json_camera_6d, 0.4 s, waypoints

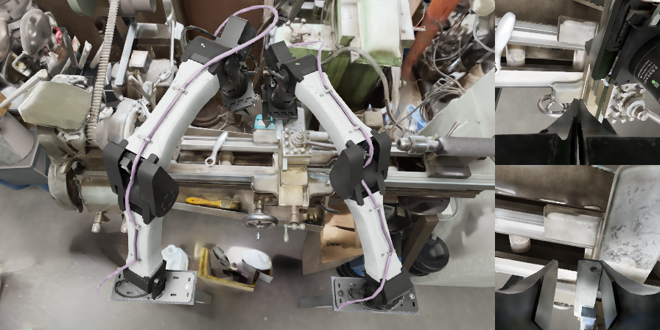R 80 -126 864, -14 17 98, 99 -2 15, 45. L 3 -140 744, 24 5 97, 94 -26 -22, 0. Camera 817, 0 -44 -90
{"right": {"position": [0.080, -0.126, 0.864], "rotation": [-0.048, -0.986, 0.161, 0.989, -0.024, 0.146], "gripper": 0.045}, "left": {"position": [0.003, -0.140, 0.744], "rotation": [-0.242, -0.964, 0.112, 0.940, -0.262, -0.217], "gripper": 0.000}}

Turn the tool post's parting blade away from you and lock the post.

{"right": {"position": [0.083, -0.141, 0.859], "rotation": [-0.033, -0.993, 0.112, 0.987, -0.015, 0.163], "gripper": 0.044}, "left": {"position": [0.003, -0.139, 0.744], "rotation": [-0.242, -0.964, 0.112, 0.940, -0.262, -0.217], "gripper": 0.000}}
